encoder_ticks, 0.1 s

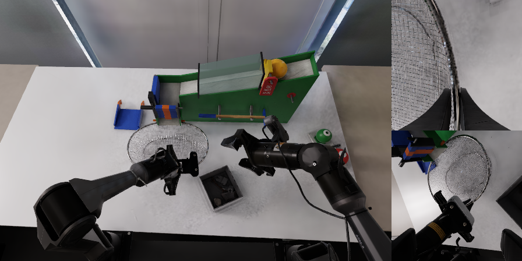R joints 23 70 -60 40 56 35, 246 -78 281, 29 65 -70, -35 -61 -71, 82. L joints -46 95 -49 14 39 25, 247 113 68, 22 1 -98, -97 -14 -22, 9. Camera 3 0 875, 46 5 -89, 6 -100 -2
2306,2842,1360,2499,2684,2441,82,1527,3131,1485,2207,2495,2337,9

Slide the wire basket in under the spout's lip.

2306,2842,1360,2499,2684,2441,83,1528,3139,1479,2201,2503,2339,22
